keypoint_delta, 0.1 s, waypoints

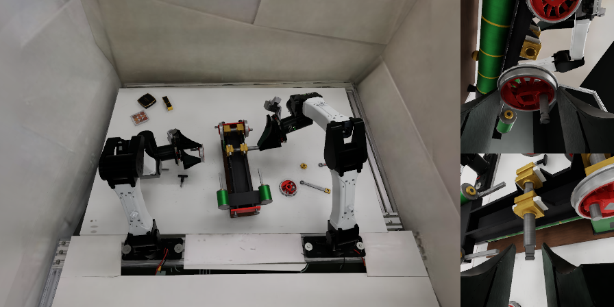R 111 815 522, -93 24 -27, -12 50 86, 32. L -121 831 496, 97 4 24, -4 -94 34, 66. Camera 953, 0 86 51, 100 0 0

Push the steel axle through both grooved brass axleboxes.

R504507500498493503500495492 L500499499501516496499489506
